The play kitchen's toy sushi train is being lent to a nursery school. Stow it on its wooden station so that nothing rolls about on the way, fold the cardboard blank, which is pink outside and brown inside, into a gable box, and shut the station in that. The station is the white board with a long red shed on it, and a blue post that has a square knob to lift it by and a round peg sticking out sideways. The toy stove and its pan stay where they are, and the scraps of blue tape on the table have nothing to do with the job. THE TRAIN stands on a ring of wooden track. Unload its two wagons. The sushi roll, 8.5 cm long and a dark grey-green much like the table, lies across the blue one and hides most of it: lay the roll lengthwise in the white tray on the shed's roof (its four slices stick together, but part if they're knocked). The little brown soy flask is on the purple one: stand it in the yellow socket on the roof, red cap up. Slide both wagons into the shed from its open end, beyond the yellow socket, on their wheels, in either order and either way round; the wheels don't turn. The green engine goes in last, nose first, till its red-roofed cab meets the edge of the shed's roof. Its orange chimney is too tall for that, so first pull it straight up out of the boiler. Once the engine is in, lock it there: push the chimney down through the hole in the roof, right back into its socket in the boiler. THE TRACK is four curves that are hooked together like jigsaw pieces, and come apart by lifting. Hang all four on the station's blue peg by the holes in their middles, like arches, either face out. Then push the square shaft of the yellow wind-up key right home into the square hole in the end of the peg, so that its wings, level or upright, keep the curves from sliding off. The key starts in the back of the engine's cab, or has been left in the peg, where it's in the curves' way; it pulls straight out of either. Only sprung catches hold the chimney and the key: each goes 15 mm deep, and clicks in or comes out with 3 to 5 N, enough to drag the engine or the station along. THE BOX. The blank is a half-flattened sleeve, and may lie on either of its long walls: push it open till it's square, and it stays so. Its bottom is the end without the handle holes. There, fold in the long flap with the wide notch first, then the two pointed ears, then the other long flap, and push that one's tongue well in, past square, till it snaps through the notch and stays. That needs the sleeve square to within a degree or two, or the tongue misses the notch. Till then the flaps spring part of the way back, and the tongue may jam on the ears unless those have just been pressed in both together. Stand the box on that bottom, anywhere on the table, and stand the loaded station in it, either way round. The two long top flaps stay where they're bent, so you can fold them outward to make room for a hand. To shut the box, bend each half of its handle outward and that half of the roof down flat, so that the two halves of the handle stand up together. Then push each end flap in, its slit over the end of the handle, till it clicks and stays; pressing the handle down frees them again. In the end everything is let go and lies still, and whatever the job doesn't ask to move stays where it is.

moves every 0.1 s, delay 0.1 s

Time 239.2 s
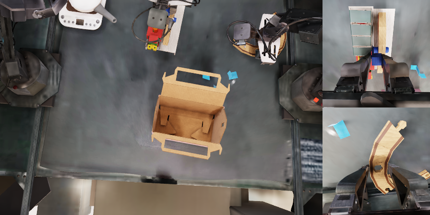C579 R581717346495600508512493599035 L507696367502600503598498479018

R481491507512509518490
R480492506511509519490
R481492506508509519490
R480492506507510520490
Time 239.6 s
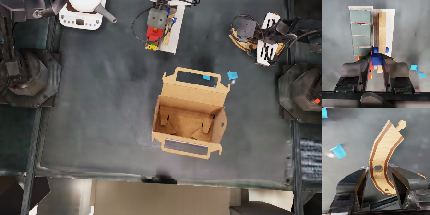C579 R574715349476594524527483595035 L507696367502600503598498479018

R480491507505511521490
R480491505504510521490
R479491505502511521490
R479491505500511521490
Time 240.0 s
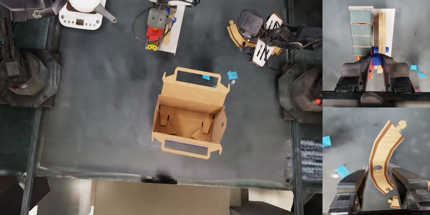C579 R568712351458584534545486588035 L507696367502600503598498479018

R478490505499509521490
R480491506499509520490
R481492506496509520490
R481493506494510520490
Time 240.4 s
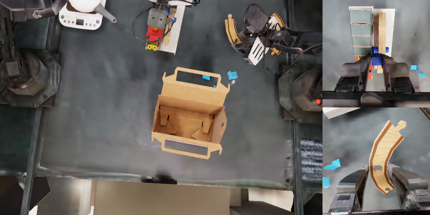C579 R562709352443572539556500583035 L507696367502600503598498479018

R481493507492509520490
R481492507492508519490
R482492508492507518490
R482493506490507519490
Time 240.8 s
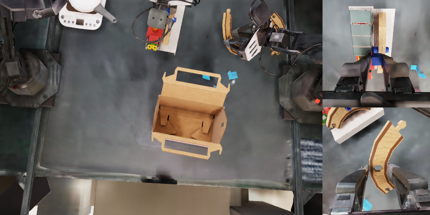C579 R555707354431561540563523574035 L507696367502600503598498479018

R483493507489507519490
R483493507488506518490
R483492507488505518490
R483492507488505518490
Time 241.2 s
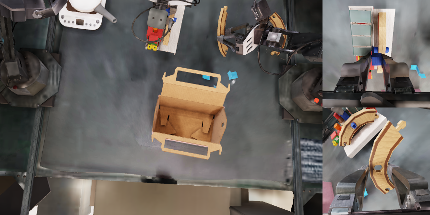C579 R550706356422550538561548563035 L507696367502600503598498479018

R482490507487504518490
R481488508487504518490
R481487510487503518490
R481487509487502518490
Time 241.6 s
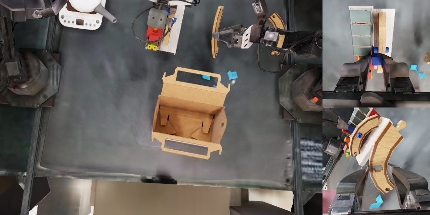C579 R545705357415540534552570549035 L507696367502600503598498479018

R482489509486502518490
R482488509486501518490
R483488509486500518490
R483487509487500518490
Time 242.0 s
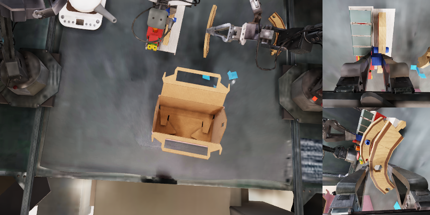C579 R539703358408527529536588531035 L507696367502600503598498479018

R484488509486499517490
R484487508486498517490
R485488509486498517490
R485487510487498517490
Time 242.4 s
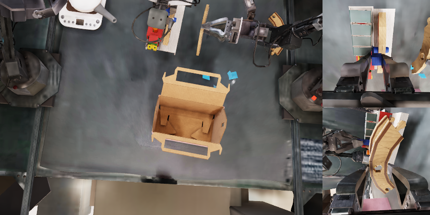C579 R534701360404514523517598512035 L507696367502600503598498479018

R480492510490498514490
R475496511493499510490
R474499509498500505490
R475498506501500503490
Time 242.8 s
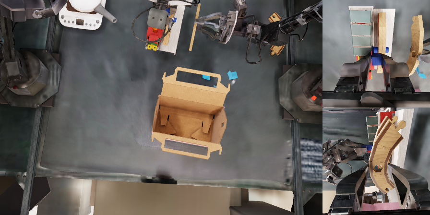C579 R528701363402504521503600498035 L507696367502600503598498479018

R479497505
R482497505503500502490
R486497505503500502490
R487495504503500502490
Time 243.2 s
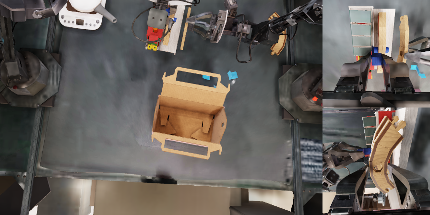C579 R522703364402503521503600498035 L507696367502600503598498479018

R488495504502500502490
R491494503502499502490
R491495502503499502490
R491496503503499502490
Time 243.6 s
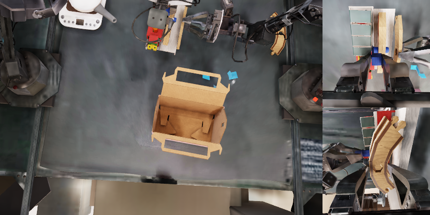C579 R520704365402503520503600498035 L507696367502600503598498479018

R491495503503500502490
R493494501503500502490
R495495500 L502499498
R495494500 L502499498
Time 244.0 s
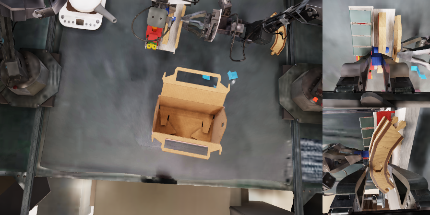C579 R519704366402502521502600499035 L506696368502600503598499480018

R495495499 L502500498
R496495499 L502500498
R496495499 L502500498
R496494500 L502499498
R497496499 L501500498
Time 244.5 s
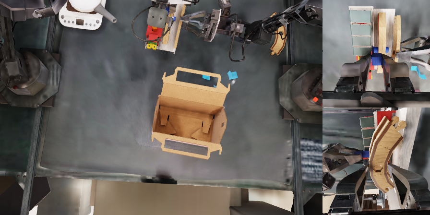C579 R518704366402502521502600499035 L507696367502600503598498480018

R500497501
R501497502 L498501503
R500497502 L498501503
R500497502 L498501503
R500497501 L499501502
R500497501 L499500502
R501498501
R500498500 L499501501
R500498501
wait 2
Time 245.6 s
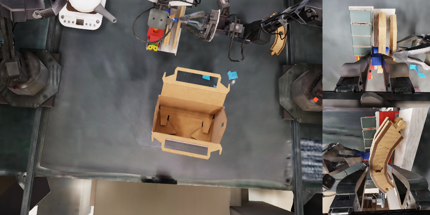C579 R517703366402501520501600501035 L508696366503600503598498479018

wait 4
R500501503
R499501506
R500502505
R500502503
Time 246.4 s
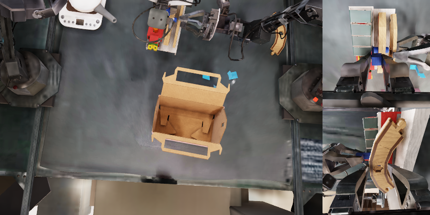C579 R517703366402500520501600502035 L507696367503600503598498479018

R500503501
R500504501
R499503501
R498503501
R497504501
R497504500
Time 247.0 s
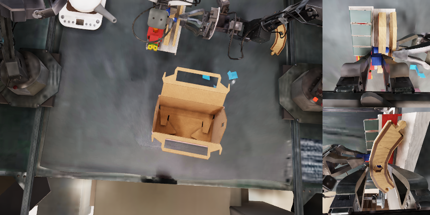C579 R517702367402500520500600502035 L507696367503600503598498479018

R497504500
R496505499
R496505499
R496505498
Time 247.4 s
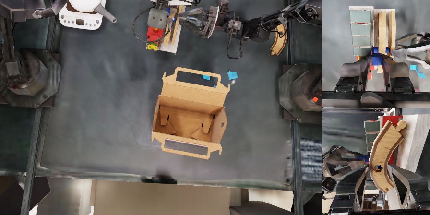C579 R516702368402500521500600502035 L507696367503600503598498479018

R497505498
R498505497
R498505497
R497505497
R498504496
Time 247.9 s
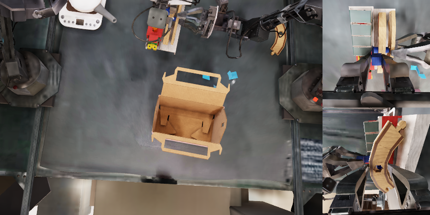C579 R516703368402500521501600502035 L507696367502600503598499479018

R498502497
R499501497
R499501497
R499500498
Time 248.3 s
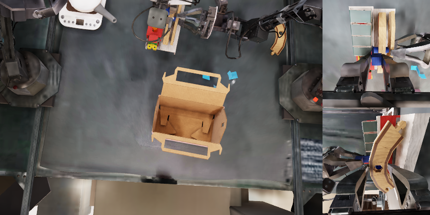C579 R515703368402501521501600501035 L507696367502600503598498479018

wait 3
R498500501
R495501502
R493501501
R492501501
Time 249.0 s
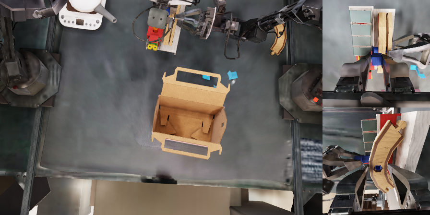C579 R514704368402501520501600501035 L507696367503600503598498479018

R493501501
R493501502
R495500501
R498501501
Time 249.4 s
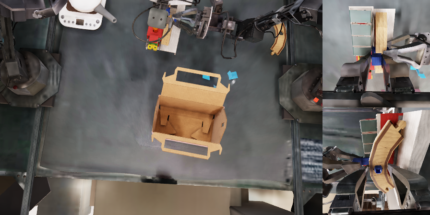C579 R511704368402501520501600501035 L507696367502600503598498479018

hold
hold
R500500500499500500514
R500500500499500500513
R500500500500500500511
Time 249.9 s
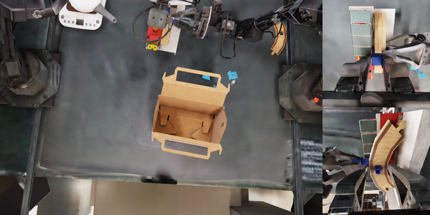C579 R511704368402501520501600501040 L507696367502600503598498479018

hold
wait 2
R509499499501500501500
R517496498
R531500497
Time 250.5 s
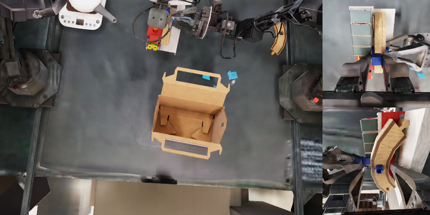C579 R511703367402500519500600501046 L507696367502600503598498479018

R541501498501501499500
R532498501
R530501501504503494500
R532505500506505489500
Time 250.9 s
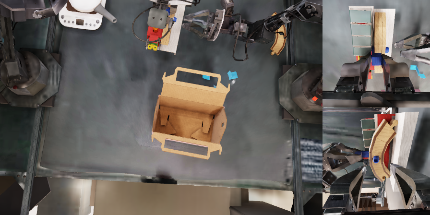C579 R522705366402501520502600502046 L507696367502600503598498479018

R535506503508508484500
R534505504509509482500
R533505504509508481500
R534507504509508481500
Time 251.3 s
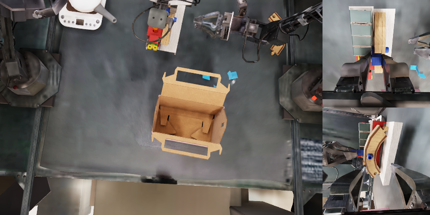C579 R531706366406517528520597511046 L507696367502600503598498479018

R536508505509508481500
R537508504509507480500
R538509504508506479505
R539509504508506479505
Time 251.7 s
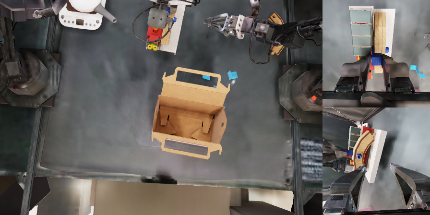C579 R541707367414534538544588519047 L507696367502600503598498479018

R540509504507506479500
R542511503506506479500
R543512503505505478500
R544512504504505478500
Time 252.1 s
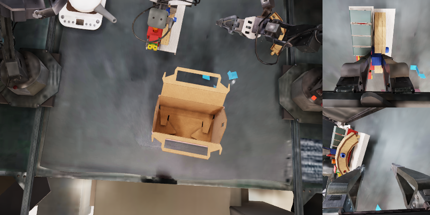C579 R553709368427550547565572524051 L507696367502600503598498479018

R545513503502504477500
R546513502501504476500
R547513502498505477505
R547513502495506478505
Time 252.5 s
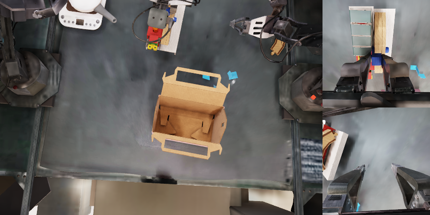C579 R567711369445566552583550524052 L507696367502600503598498479018

R547513502492506478500
R544510503491505479500
R541508503488506481500
R538507503486507483500
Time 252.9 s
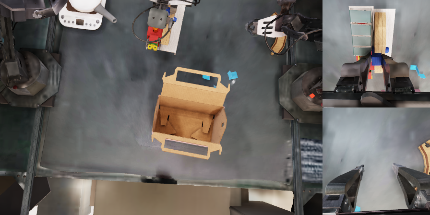C579 R582715369468582547595528517055 L507696367502600503598498479018

R536507502484506484500
R535506502483506485500
R534507502481507487500
R531506502481507489500
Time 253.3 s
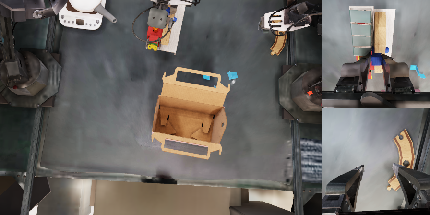C579 R594717369487594532599511507055 L507696367502600503598498479018

R521504502487505493500
R517504501488504494500
R516504501487504495500
R518503501487505495500
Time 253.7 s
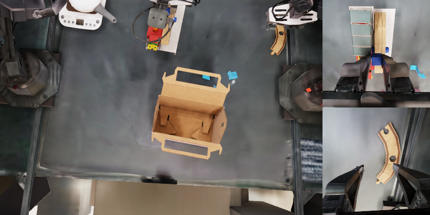C579 R602719369496599516600503502055 L507696367502600503598498479018

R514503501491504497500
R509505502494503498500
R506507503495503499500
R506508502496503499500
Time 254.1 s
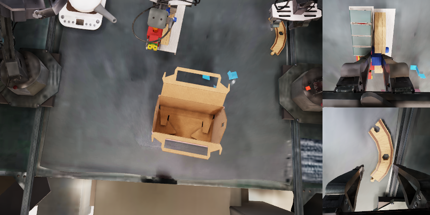C579 R605720369500600506600500499055 L507696367502600503598498479018

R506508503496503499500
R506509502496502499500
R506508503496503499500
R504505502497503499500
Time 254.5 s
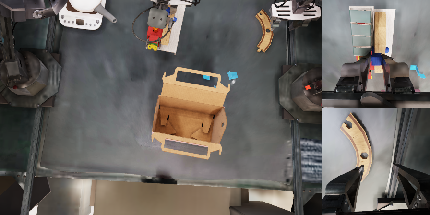C579 R607722370500600501600500497055 L507696367502600503598498479018

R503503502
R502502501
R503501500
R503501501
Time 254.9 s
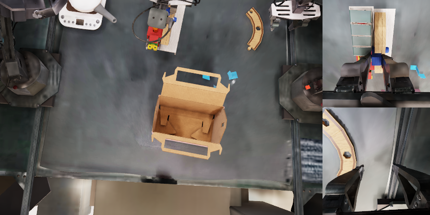C579 R607723370501600500600499497055 L507696367502600503598498479018

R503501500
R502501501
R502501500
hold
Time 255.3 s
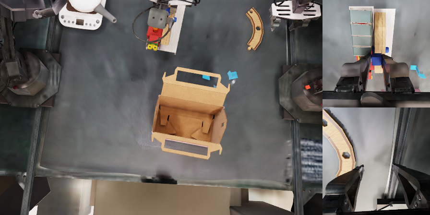C579 R607723370501600499600499496055 L507696367502600503598498479018

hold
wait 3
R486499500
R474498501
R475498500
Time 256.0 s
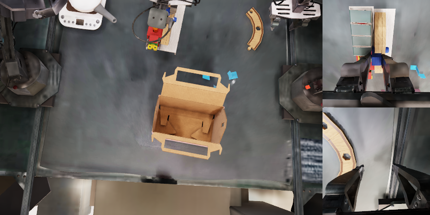C579 R606723371501600499600499493055 L507696367502600503598498479018

R476499500
R479500502
R478500502
R480500501
